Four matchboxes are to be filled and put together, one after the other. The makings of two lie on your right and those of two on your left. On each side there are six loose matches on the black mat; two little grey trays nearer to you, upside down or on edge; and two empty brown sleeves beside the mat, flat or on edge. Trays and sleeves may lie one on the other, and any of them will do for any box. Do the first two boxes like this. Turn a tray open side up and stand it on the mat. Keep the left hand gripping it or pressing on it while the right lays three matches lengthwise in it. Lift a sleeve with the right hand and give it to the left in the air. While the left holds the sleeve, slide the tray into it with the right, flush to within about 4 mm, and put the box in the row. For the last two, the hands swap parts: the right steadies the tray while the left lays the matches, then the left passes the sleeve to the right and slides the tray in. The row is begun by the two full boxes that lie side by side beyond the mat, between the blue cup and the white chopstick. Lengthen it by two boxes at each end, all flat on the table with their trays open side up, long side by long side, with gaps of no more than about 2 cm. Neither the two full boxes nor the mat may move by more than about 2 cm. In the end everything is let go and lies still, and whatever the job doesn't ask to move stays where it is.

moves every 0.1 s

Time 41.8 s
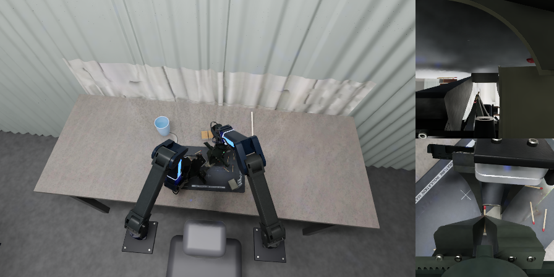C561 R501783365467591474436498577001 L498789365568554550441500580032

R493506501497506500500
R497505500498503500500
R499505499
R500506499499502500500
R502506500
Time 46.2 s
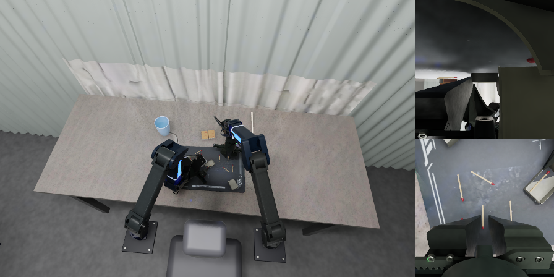C561 R525787375495598480402499521011 L498789365568554550441500580032

R503507502502497499500
R502505501
R501504502
R501503501
R501502501
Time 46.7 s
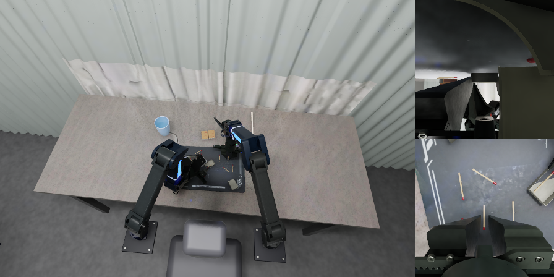C561 R525788375496598481402499519011 L498789365568554550441500580032

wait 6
L500502499
L500501499
hold
R500503500
R500506500
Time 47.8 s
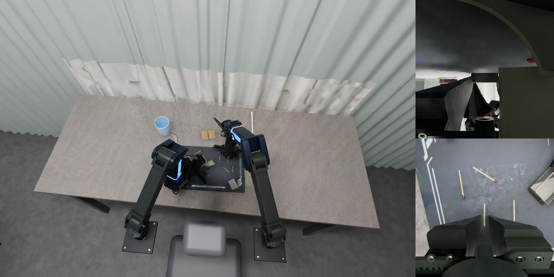C561 R526789375496598482402500519011 L498789365568554550441500580032

R500507500
R500505500
hold
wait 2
R500501501500500500495 L500501500
R500501500500500500495
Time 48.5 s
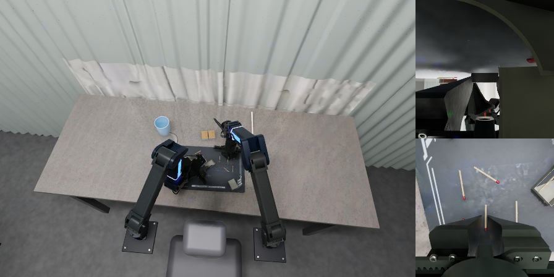C561 R526790375497598481402501518008 L498789365568554550441500580032

R498499500500500501494
R497497501 L500502500
R494490500500502502500
R492483499499504503500
R486478496497510503500
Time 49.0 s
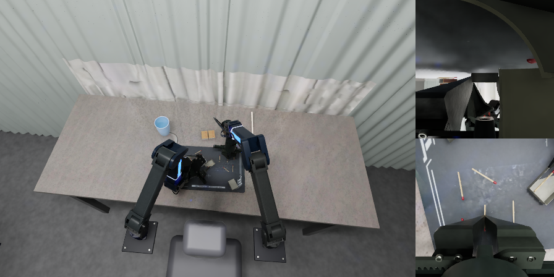C561 R525788375495598481402499521001 L498789365568553550441500580032

R482478493495515503500
R476482491494519503500
R473485490493521504500
R472488490493522504500
R472490489493522504500
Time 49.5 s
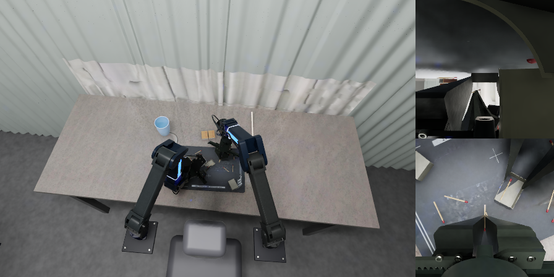C561 R515783372484596475411497545001 L498789365568553550441500580032

R471492490493522503500
R471494491493522503500
R472497491493521503500
R476499492493519503500
R484498495495514502500
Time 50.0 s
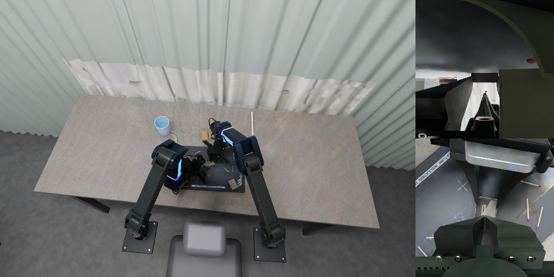C561 R501783368470592473430498571001 L498789365568553550441500580032

R489501498496512502500
R491504498497511501500
R493502499497508501500
R497504499498505500500
R500504500498503500500
